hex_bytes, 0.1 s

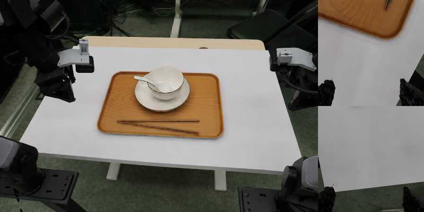R 291 411 351, -27 96 6, 25 1 97, 70. L -260 417 408, 16 99 4, 23 0 -97, 70. Camera 560, -5 78 63, 100 6 0

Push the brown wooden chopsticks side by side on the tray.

80080080080080080040B7D67EF7EB7FF80D7F9428
